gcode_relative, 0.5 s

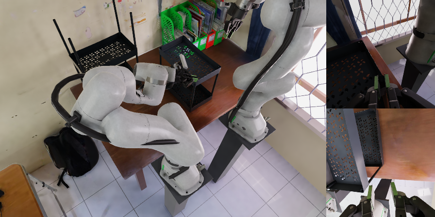R 372 -401 407, 1 34 -94, 2 -94 -34, 36. L 276 -92 329, -31 -85 -43, -94 34 0, 14. Camera -285 499 1219, 46 -32 -83, -57 -82 -1

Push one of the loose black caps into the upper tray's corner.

T1 G91 G1 X0.0 Y0.0 Z0.0 A0.0 B0.0 C0.0 S35.7
T2 G91 G1 X0.9 Y0.5 Z0.0 A-0.3 B0.1 C-0.3 S29.9
